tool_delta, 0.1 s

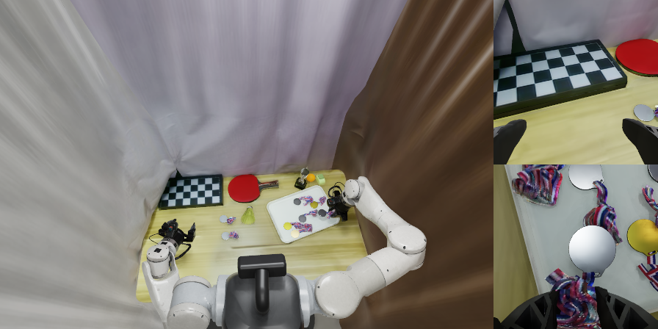R 397 1252 530, -24 97 -2, -9 0 100, 26. L -286 1167 449, 18 57 80, 98 0 -22, 82. Camera 1319, -1 84 54, 100 1 0

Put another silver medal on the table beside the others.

R513497501500500500474
